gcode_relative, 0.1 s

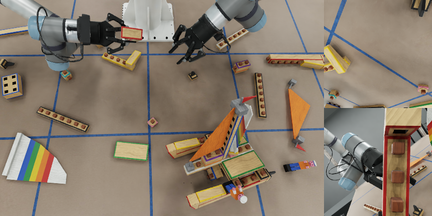R 313 -57 241, -3 99 -16, 79 -8 -61, 32. L 361 98 185, 23 -64 -73, 83 53 -20, 49. Camera 851 -9 816, -41 6 -91, 5 100 5

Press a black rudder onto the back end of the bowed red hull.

T1 G91 G1 X0.0 Y0.0 Z0.0 A0.0 B0.0 C0.0 S0.3
T2 G91 G1 X-2.5 Y11.6 Z-12.9 A6.8 B2.2 C-1.2 S49.3
